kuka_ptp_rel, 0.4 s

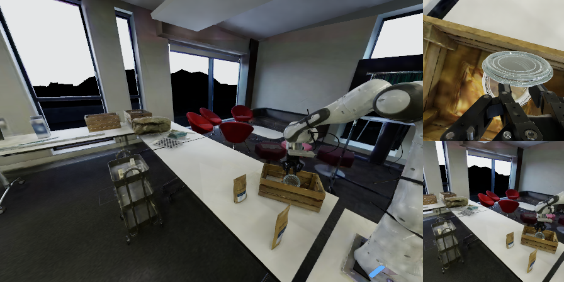R joints -7 8 -15 -129 12 119 17, 431 -136 162, -22 25 -94, 73 68 1, 32. Camera 140 743 703, 73 -58 -37, -62 -79 1

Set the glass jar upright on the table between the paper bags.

PTP_REL {A1 0.01, A2 0.07, A3 0.03, A4 0.04, A5 -0.03, A6 0.04, A7 0.01}
GRIP(31.9)
